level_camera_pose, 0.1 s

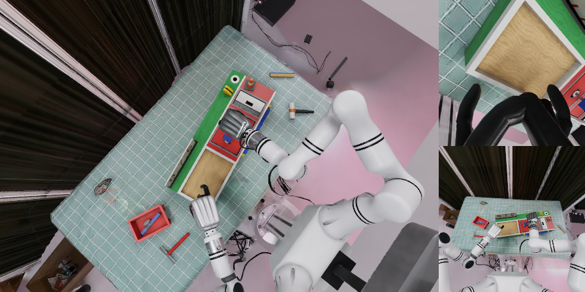R 47 929 214, 0 100 0, -87 0 49, 56, tips -26 85 130, -44 129 153, -31 77 82, -45 76 74, -65 69 67. L -64 956 -52, 12 93 36, -18 -33 93, 82, tips 26 79 135, 43 149 147, 39 79 96, 49 70 65, 58 73 48. Camera 1123, -1 99 15, 100 1 0
R512732303500600500413500549056t500500500i500500500m500500500r500500500l500500500 L484739237512593536482467593082t500500500i500500500m500500500r500500500l500500500

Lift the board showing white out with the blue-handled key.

R512732303500600500413500549061t500500499i500499500 L484739237512593536482467593089t500501499
